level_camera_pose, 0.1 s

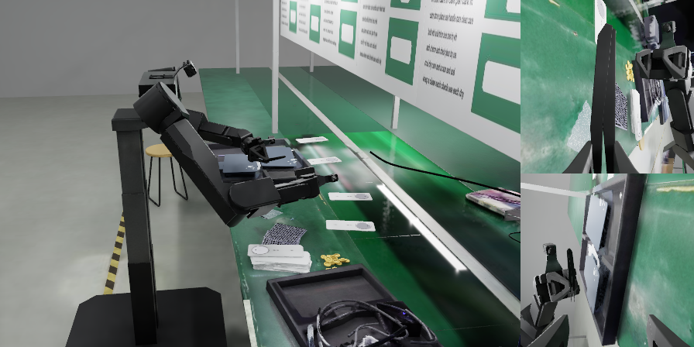R 159 666 1759, -3 23 97, 18 96 -22, 49. L 24 669 1993, 57 29 -77, -5 -92 -39, 12. Camera 806, 0 34 94, 100 0 0
R540666690497523597518596478049 L506667748557529423495408461012

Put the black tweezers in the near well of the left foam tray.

R545668686505539592521590461057 L498668766557545431499416445001
